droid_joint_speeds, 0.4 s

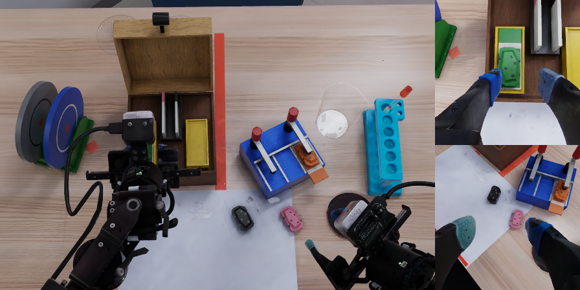R joints 2 87 -64 121 46 -7 9, 187 -139 168, 54 58 -61, 73 -68 0, 50. L joints -4 -20 32 96 -18 35 44, 331 118 108, 70 3 -71, 3 -100 -1, 34. Camera 29 10 901, 36 0 -93, -1 -100 0

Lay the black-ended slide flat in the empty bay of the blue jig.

[0.00, 0.00, 0.00, 0.00, 0.00, 0.00, 0.00, 0.46, -0.10, 0.49, -0.07, -0.28, 0.42, -0.10, 0.05, 0.63]
